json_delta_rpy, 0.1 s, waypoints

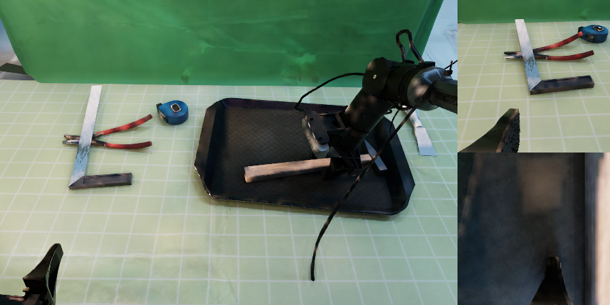R 438 -176 19, 3 23 -97, 98 19 7, 54. L 181 292 144, 97 -4 -25, -5 -100 -4, 100. Camera 13 24 528, 66 0 -75, 2 -100 2

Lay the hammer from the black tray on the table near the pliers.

{"right": {"position": {"x": 0.6, "y": -0.3, "z": -3.7}, "rotation": {"roll": 0.0, "pitch": -0.5, "yaw": -0.3}, "grip": 0.00}}
